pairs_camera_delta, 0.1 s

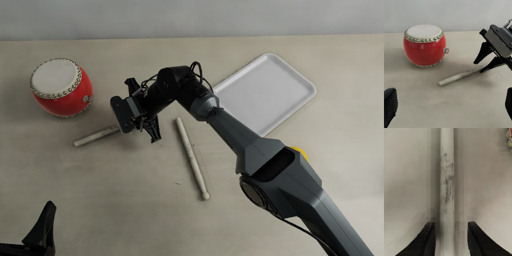R -159 -20 693, -58 33 74, -41 -91 9, 32. L -281 129 434, 8 -71 70, 100 5 -6, 100. Camera 620, 0 -47 -88

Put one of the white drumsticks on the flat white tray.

R: position x=+0 y=+0 z=+0 rotation rx=-0.1 ry=+0.0 rz=+0.0 grip=-1
